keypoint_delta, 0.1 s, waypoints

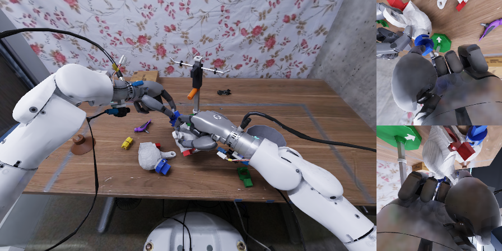R -33 385 320, -72 67 17, 21 44 -87, 21, tips -38 -146 234, -38 -176 234, -13 -138 139, 5 -143 129, 24 -148 124. L -50 362 391, 58 79 -22, -10 34 94, 10, tips -51 158 221, -51 176 222, -25 148 130, -6 152 122, 12 163 111. Camera 538, -1 73 69, 100 1 0

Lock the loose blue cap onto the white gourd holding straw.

R500500500504509482495491517t500500500i500500500 L503504501499496487497503506t500500500
